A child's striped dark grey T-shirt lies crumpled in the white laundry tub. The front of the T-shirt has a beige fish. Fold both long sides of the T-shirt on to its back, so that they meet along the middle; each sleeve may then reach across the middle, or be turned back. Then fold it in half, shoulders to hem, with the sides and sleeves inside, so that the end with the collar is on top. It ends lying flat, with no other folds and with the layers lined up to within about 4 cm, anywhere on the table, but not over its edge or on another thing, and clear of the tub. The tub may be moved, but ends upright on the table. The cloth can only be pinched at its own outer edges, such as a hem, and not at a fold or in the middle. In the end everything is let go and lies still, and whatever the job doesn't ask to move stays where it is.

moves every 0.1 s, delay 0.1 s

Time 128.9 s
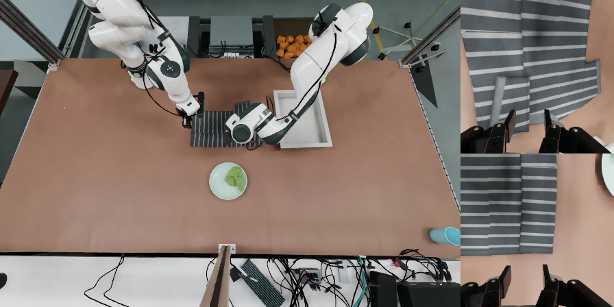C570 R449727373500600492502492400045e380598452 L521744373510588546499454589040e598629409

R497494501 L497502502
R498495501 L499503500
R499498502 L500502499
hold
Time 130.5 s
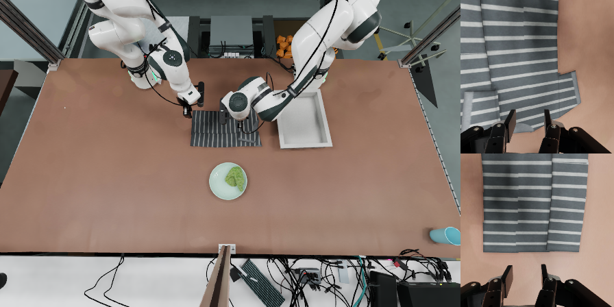C570 R448730389499600494503494400040e379596462 L515734390506593535503465593040e601615423

R502510523498502498500 L517499547484496500500
R502511525498502498500 L517502547485496501500
R502513528499502498500 L516505546485495501500
R502513529500503498500 L515508543486495501500
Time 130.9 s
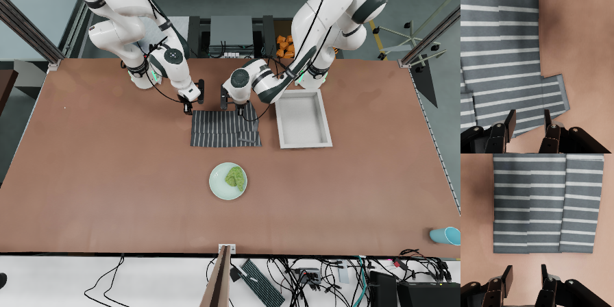C570 R447734396499600495504495400040e379596464 L515735405504597525503474597040e603607434

R503514531500503498500 L514511542486496501500
R503515532500503499500 L513513542486496501500
R503515532500502499500 L512513540487496501500
R503514531500502498500 L513513536487496501500
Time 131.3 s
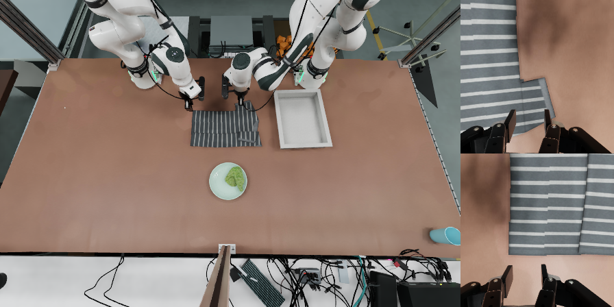C570 R446738405499600497503497400040e379596465 L515739419503598517502483598040e603603443

R504513527500502498500 L513511529487497501500
R504511523500502498500 L513509521487498501500
R504507515499503498500 L513504510489498501500
R505505513499503498500 L512502506490498501500
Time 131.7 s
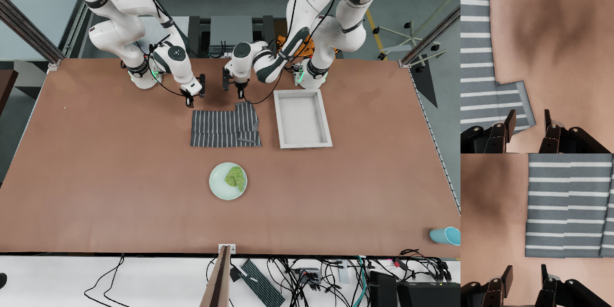C570 R446742413498600500503500400040e379596466 L515743431501599512500488599040e603602448

R505505511499503498500 L511501503490498501500
R505505511499502498500 L511502503490499501500
R506505511 L510502504490499501500
R506505510 L510501504491499501500
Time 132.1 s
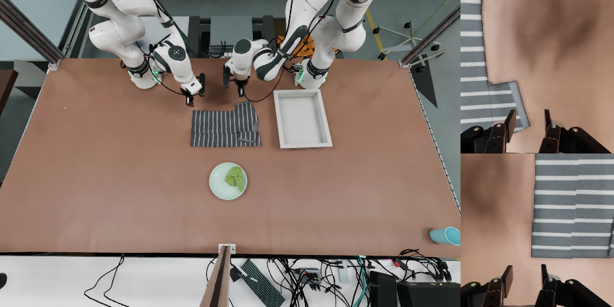C570 R446744415498600501503501400040e379596466 L516744434501600509500491600040e602601449

R506504510499502498500 L510501504491499501500
R506504510499502498500 L510500503491499501500
R506504510499502498500 L510500503491498501500
R507504507499502498500 L510499500492498501500
